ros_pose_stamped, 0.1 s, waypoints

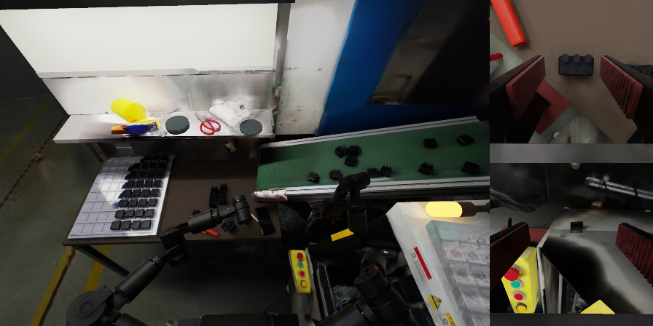R 438 -433 106, 0 0 -100, 2 -100 0, 86. L 469 45 68, 15 15 -98, 68 -73 0, 60. Camera -59 -26 1216, 64 -1 -77, -3 -100 -1
right_pose: {position: {x: 0.4377, y: -0.4325, z: 0.1062}, orientation: {x: 1.000, y: 0.010, z: -0.002, w: 0.001}}
right_gripper: {position: 0.0856}
left_pose: {position: {x: 0.4695, y: 0.0450, z: 0.0679}, orientation: {x: -0.926, y: -0.363, z: -0.099, w: 0.040}}
left_gripper: {position: 0.0597}

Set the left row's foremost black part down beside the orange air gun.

right_pose: {position: {x: 0.4381, y: -0.4324, z: 0.1062}, orientation: {x: 1.000, y: 0.009, z: -0.002, w: 0.001}}
left_pose: {position: {x: 0.4914, y: 0.0932, z: 0.0925}, orientation: {x: -0.892, y: -0.440, z: -0.094, w: 0.044}}
left_gripper: {position: 0.0495}
